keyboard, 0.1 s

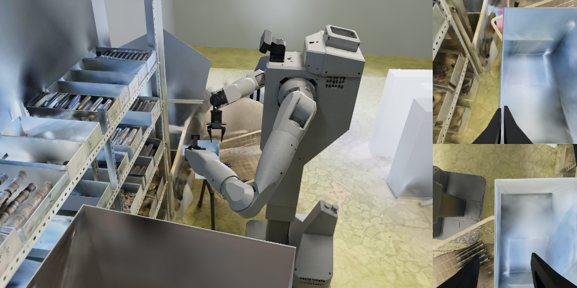R 0 1103 1648, 0 91 -42, -100 0 0, 49. L -103 1153 1580, -1 64 77, 100 0 1, 3. Camera 1577, 0 56 83, 100 0 0

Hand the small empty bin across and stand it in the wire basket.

R> x1 L> x3
